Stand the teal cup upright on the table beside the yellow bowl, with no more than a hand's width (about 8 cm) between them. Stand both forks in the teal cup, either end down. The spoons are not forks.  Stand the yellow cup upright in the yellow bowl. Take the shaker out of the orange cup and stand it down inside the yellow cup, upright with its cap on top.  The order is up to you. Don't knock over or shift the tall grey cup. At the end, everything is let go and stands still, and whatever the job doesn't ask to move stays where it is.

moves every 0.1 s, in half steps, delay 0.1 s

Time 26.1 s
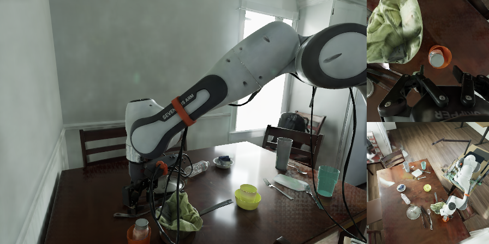C513 R469606391500600500449500414068e569490349

hold
R502496500
R504496500
R504498500
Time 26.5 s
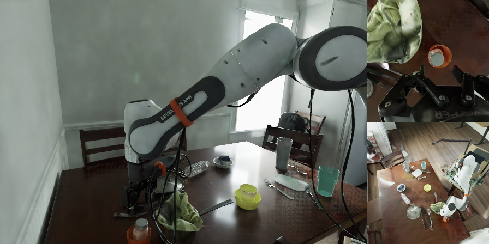C513 R468607391500600500449500414068e568491349

R504498500
R504498500
R504498498
R504498498
R504498498
R504498498
R504498498
R504498498
R504498498
R504498498
R504498498
R507520495
R507542493
R505562492
R497576494
R488578497
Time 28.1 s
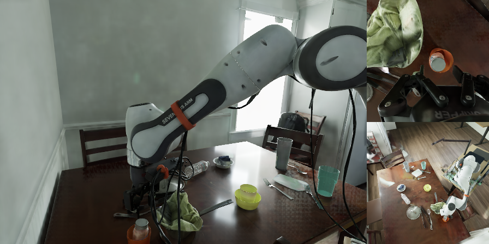C513 R471610390502600499449500414068e568491349

R484576499
R480556498
R478536498
R476522498
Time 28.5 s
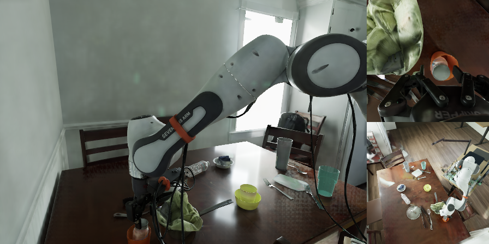C513 R472618390503600499448501414068e566493350

R476514500
R480512500
R486510501
R490508501
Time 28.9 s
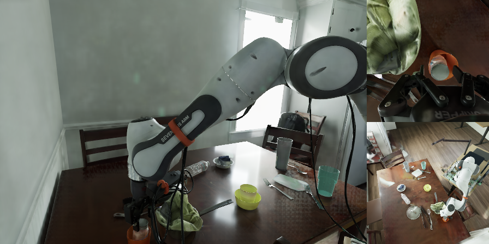C513 R470620389501600500449500414068e565494350

R494504503
R494500503500500500460
R496498502500500500460
R498498502500500498460
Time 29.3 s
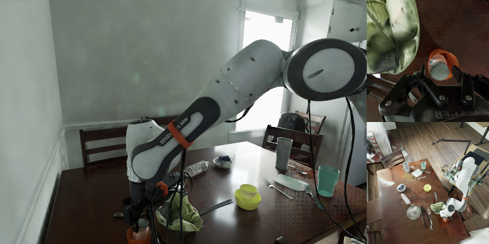C513 R469621390500600500449500414060e564495350

R502498500500500498460
R504500500500500498460
R506500499500500498460
R506500499500500498460
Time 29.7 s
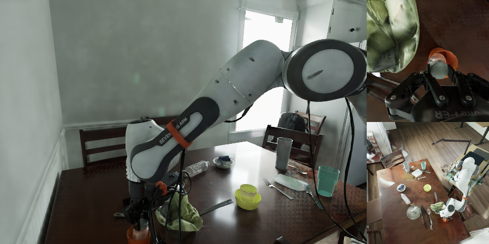C513 R469621390500600500449500414042e564496350

R506500499500500498460
R506500499
R506500499
R506500499
R506500499
R504500498
R504500498
R504500500
R504500500
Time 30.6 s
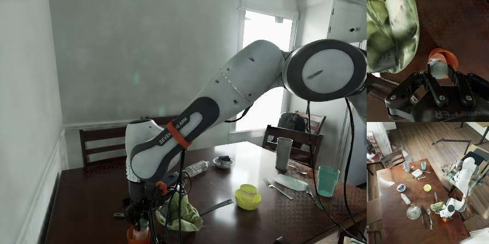C513 R469621390500600500449500414042e564495350

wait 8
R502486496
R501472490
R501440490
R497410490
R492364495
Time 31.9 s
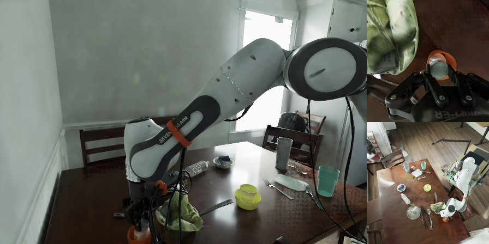C513 R470619388502600500449501414042e565494350

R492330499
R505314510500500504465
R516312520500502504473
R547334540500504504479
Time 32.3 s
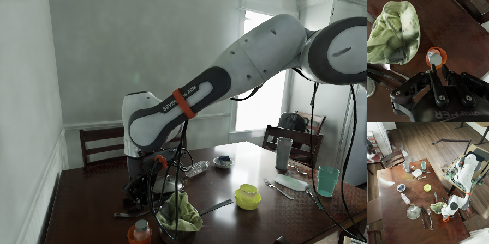C513 R470597388503600500448501414016e572487347

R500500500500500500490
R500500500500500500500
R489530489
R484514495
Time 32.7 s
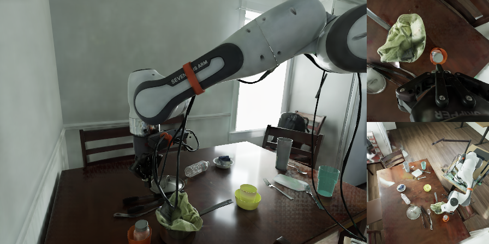C513 R474587390504600499447502415000e577483346

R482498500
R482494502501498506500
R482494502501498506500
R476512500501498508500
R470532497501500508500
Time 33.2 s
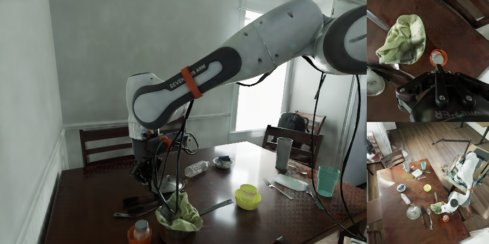C513 R474588389505600499447502415000e576484346

R462568493501500510540
R459600490501500512540
R461606491501500512540
R467596489501500510540
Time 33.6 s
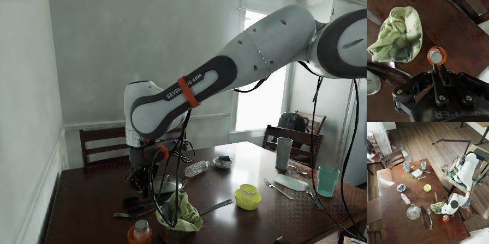C513 R470596388502600500448501415018e573486347

R475560492499500508540
R482530494499500506536
R486508497499502506526
R486500499499502506517
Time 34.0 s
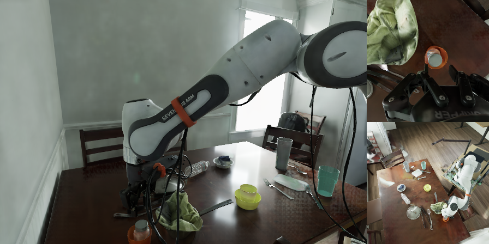C513 R468606387501600501448501415056e569489348

R488498499499502506507
R488498499499500506500
R490500497
R494500495
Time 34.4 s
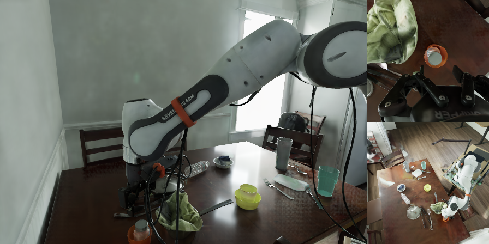C513 R467605388499600502448501415068e569490348

R498502496
R500502496
hold
R502504498
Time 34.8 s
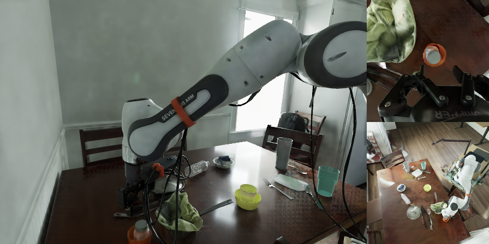C513 R466605387498600501447500415068e569490348

R504502500
hold
hold
hold
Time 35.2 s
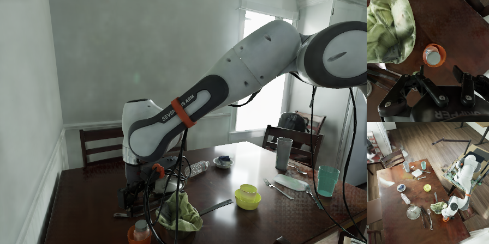C513 R467606387498600501447500415068e569490348

hold
R508520503
R516542503
R516564503
R514578503
R506576503
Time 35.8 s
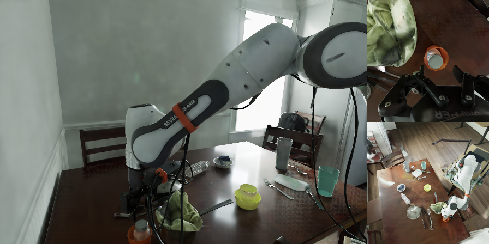C513 R469611387498600501447500415068e569490348

R500570502
R496546500
R494524501
R494508501
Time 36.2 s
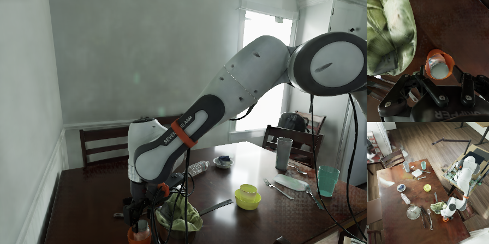C513 R470620387498600501447500415068e566493349

R494502501
R494500501
R494500501
R494500501
R494502501
R494500501500500500460
R494502501500500500460
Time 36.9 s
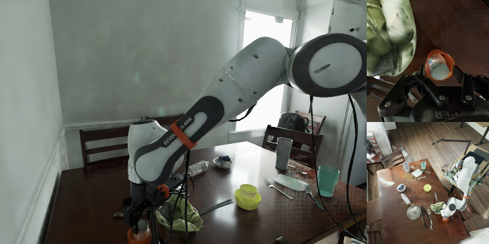C513 R470621387498600501448500415067e566494349

R496502502500500500460
R496504502498500500460
R498504500498500500460
R500504500500500498460
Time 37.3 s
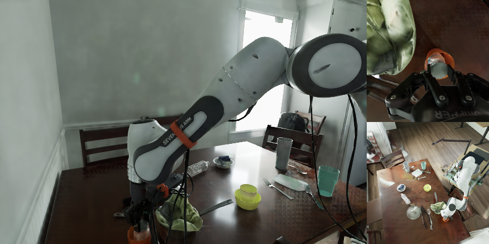C513 R469620388497600501448499415042e566494350

R500504500500500498460
R502504498500500498460
R502504498
R504504498
R504504498
R504504498
R504504498
R504504498
R504504498
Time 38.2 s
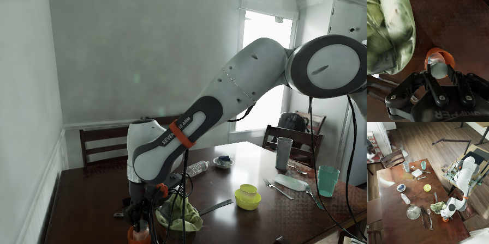C513 R469620388497600500448499415042e565494350

R504504498
R504502498
R504502498
R504502498
R504502498
R504502498
R504488496
R505474494
R505444492
R505412492
R503362494
R504320498
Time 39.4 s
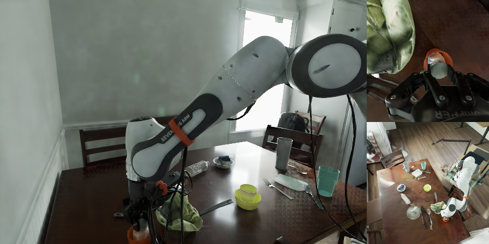C513 R469617387499600499448499415042e566493349

R517296508
R531290517504504502490
R565312540504508502490
R595336561504510500490
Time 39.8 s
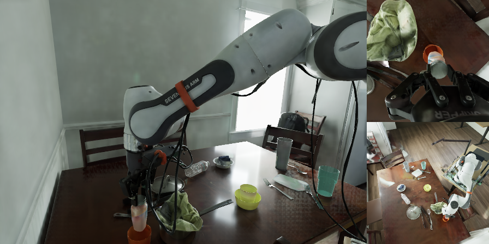C513 R468593387499600499448498415042e574485347

R631376582504514500490
R657408592504514500490
R674442594502512500490
R685462591502512500490
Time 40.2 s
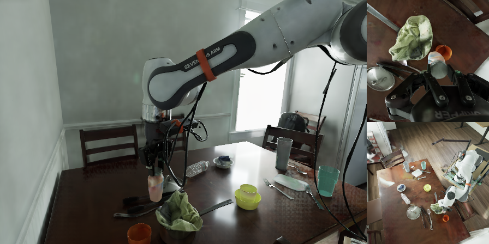C513 R482576399499600499442499418042e585478346

R685478587502510500490
R683488582502510502490
R678498580504510502490
R674504582506512505490
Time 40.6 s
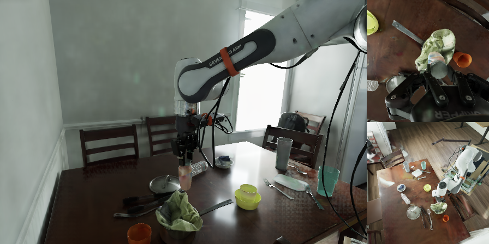C513 R507576415502600497437499423042e597473347

R668512581506512505490
R664518581507510507490
R661524582507510507490
R659528582507510507490
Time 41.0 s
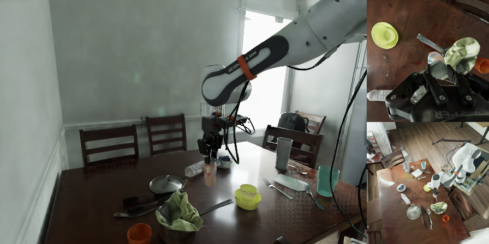C513 R531580428503600497431499427042e604471347

R657530582507510507490
R653532582508510505490
R647536581506510505490
R641540581506508505490
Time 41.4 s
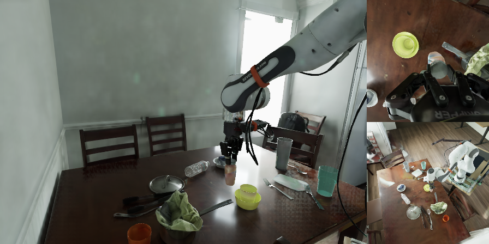C513 R555586442503600497427500432042e608471350

R620540575506506505490
R601538567505504507490
R568528550505502507490
R543516538507502507490
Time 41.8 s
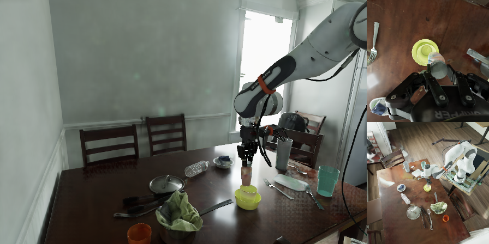C513 R574593452503600496425500434042e608472354

R520502526507500507490
R505492516507500507490
R499488512507500507490
R499486512507500507490
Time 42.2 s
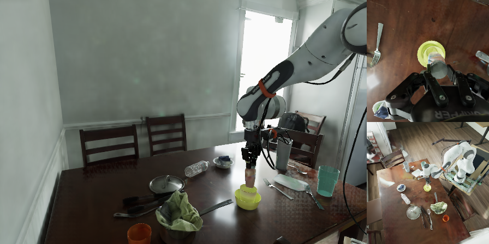C513 R578596454503600497425500434042e607473357

R499486512505500507490
R499486510505500507490
R499488508506502505490
R502488504
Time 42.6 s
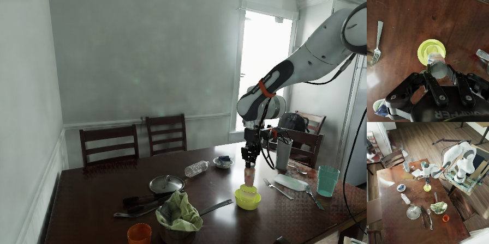C513 R578596456502600498425500434042e608473357

R500490500
R499492494
R499496492
R501500492
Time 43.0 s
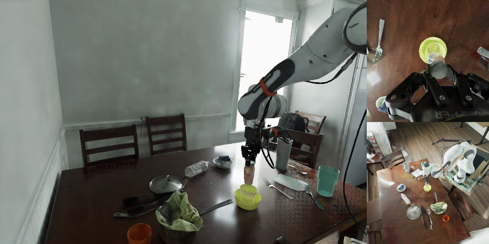C513 R578594457501600500424500434042e608472356

R501502492
R501504494
R500502496
hold
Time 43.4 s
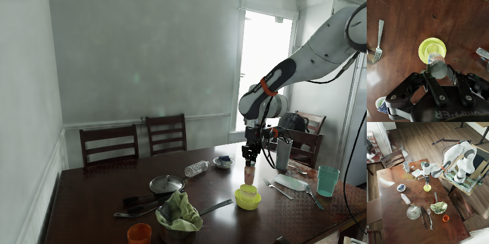C513 R578594456500600499424500435042e609472356

hold
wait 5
R500518500
R500534500
R500556502
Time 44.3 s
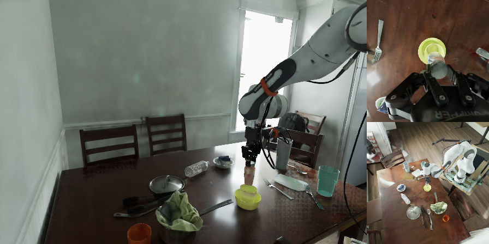C513 R578595456500600500424500435042e608472356

R497572506
R497584508
R497588510
R495588510
